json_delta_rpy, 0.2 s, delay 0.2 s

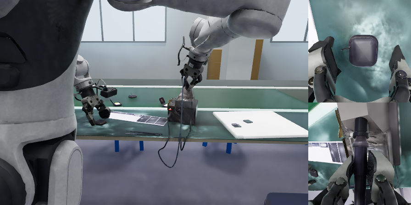R 353 -427 154, 43 19 -88, -39 -84 -37, 19. L 292 -55 15, -17 -42 -89, -92 39 0, 75. Camera -515 -322 348, 95 4 -29, 4 -100 0

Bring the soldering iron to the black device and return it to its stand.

{"right": {"position": {"x": -0.4, "y": 0.3, "z": 0.3}, "grip": 0.00}, "left": {"position": {"x": -0.5, "y": 0.9, "z": -0.7}, "rotation": {"roll": 0.2, "pitch": 0.1, "yaw": -0.1}, "grip": 0.58}}
